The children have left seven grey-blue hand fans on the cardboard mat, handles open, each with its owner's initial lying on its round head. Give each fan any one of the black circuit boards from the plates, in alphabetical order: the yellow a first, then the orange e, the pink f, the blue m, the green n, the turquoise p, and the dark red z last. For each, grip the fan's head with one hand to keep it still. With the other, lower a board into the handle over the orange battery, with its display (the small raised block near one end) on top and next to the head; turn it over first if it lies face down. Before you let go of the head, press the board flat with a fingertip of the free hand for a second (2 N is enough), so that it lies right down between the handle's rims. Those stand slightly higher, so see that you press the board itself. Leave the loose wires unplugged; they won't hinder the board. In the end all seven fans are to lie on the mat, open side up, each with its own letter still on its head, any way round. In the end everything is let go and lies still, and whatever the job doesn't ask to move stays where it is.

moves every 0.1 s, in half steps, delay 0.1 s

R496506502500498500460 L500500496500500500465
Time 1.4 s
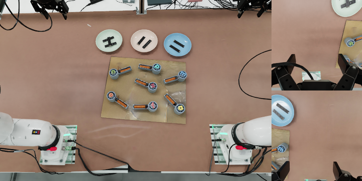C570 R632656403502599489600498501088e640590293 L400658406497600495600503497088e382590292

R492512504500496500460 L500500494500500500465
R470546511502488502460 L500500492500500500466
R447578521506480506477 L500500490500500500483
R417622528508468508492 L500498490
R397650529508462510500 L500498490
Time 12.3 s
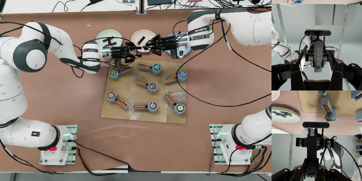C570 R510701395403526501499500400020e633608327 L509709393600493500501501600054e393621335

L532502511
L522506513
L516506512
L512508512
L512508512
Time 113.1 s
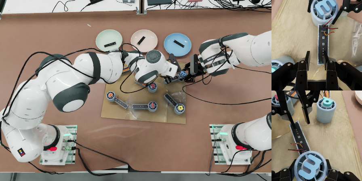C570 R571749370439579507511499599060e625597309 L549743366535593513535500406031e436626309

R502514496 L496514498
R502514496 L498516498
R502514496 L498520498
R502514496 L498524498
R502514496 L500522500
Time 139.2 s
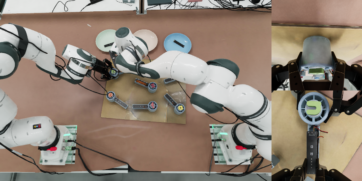C570 R484744385501600500463500593020e574643311 L461749375564577497504501600059e381606322

hold
R500498496
R500498494
R502500492
R502500494
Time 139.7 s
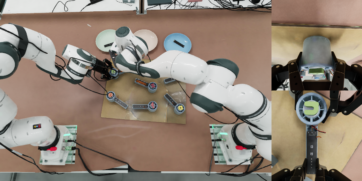C570 R484744385500600500463500593020e574644311 L461749375564577497504501600059e381606322

R502500494
R504500496
R504500496 L500502498
R504500496 L500508498
R504498498 L498514498
R504500498 L498514498
R504500498 L498514498
R504500498 L498514498
R504500498 L498514498
R504498498 L498514498
R504498498 L498514498
R504498498 L498514498
L498514498
L498514498
L498514498
L498514498
L498514498
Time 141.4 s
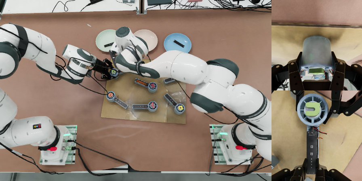C570 R484744385500600500463501593020e574643311 L462749375564577497504500600060e381606322

L498514498
L498514498
L498514498
L498514498
L498514498
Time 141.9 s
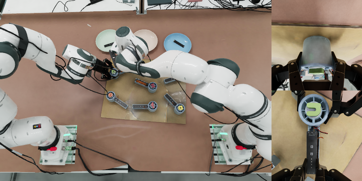C570 R484743384501600499463501593020e574643311 L462749375564577497504500600060e381606322

L498514498
L498514498
R496502502 L498514498
R494502500 L498514498
R490506500 L498514498
R486510500 L498514498
R484512500 L498514498
R482516502 L498514498
R484518504 L498514498
R484518506 L498514498
R484516508 L498514498
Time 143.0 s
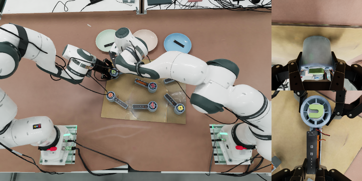C570 R484744383501600499463501593020e573643311 L462749375564577497504500600060e381606322

R484512508 L498514498
R484510508 L498514498
R482508508 L498514498
R482506510 L498514498
R484502510 L498514498
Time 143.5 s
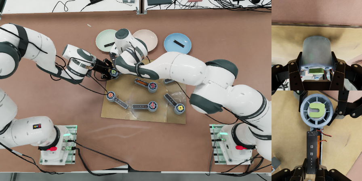C570 R483746383501600499462501593020e573645311 L462749375564577497504500600060e381606322

R488496510 L498514498
R494496508 L498514498
R496496508 L498514498
R496496506 L498514498
R496498506 L498514496
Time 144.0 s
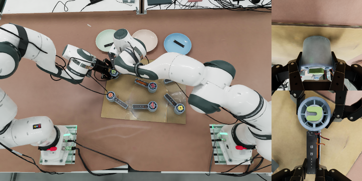C570 R482746384501600499463501593020e573647311 L462749375564576497504501600060e381606322

R498498504 L498514496
L498514496
L498514496
R498500494 L498514496
R500500494 L498514496
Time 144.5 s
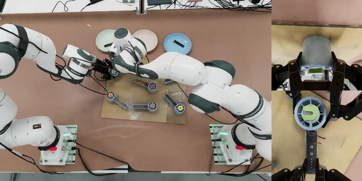C570 R482746385500600500463500593020e573647312 L462749375564576497504500600060e381606322

R500500494 L498514496
R500500494 L498514496
R502500496 L498514496
R502498496 L498514496
R502498496 L498514496
R502498496500498500514 L498514496
R502496496500498500511 L498514496
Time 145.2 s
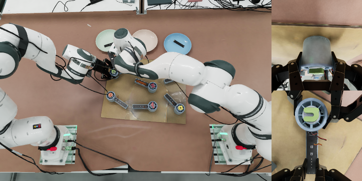C570 R482746384500600500463500593023e573647312 L462749375564576497504500600060e381606322

R502490496500498500511 L498514496
R504484498 L498514496
R506484500 L498514496
R506486504 L498514496
R504490516 L498514496
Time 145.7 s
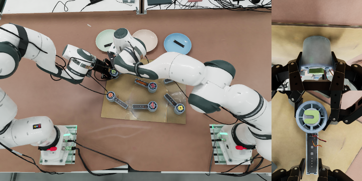C570 R481745384499600500463500593031e573647312 L462749375564576497504500600060e381606322

R499492528 L498514496
R499494530 L498514496
R497498528 L498514496
R499508522 L498514496
R500516514 L498514496
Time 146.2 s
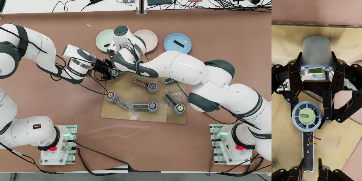C570 R480744387499600500464499593031e573649313 L462749375564576497504500600060e381606322

R500518508 L498514496
R500518506 L498514496
R500516508 L498514496
R500514508 L498514496
R500512510 L498514496
